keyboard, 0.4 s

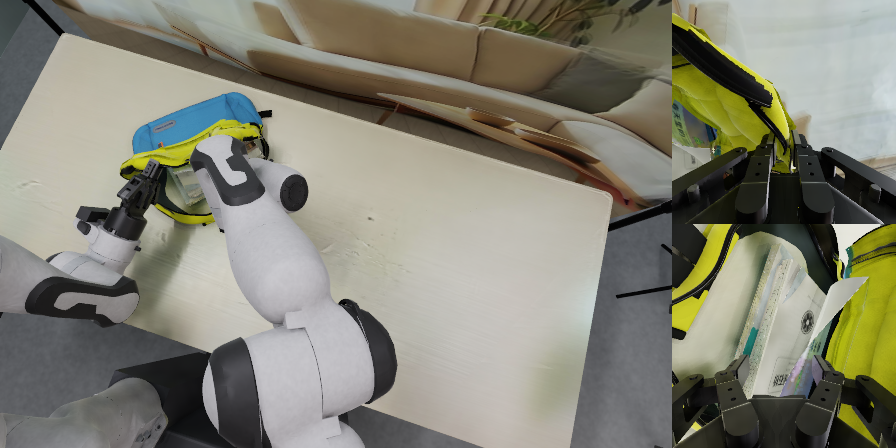R -267 930 372, -59 69 43, -57 -72 38, 64. L -392 811 321, 45 -20 87, 0 -97 -22, 15. Camera 1003, 0 97 24, 100 0 0

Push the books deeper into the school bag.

R> a8 w3 L> x15
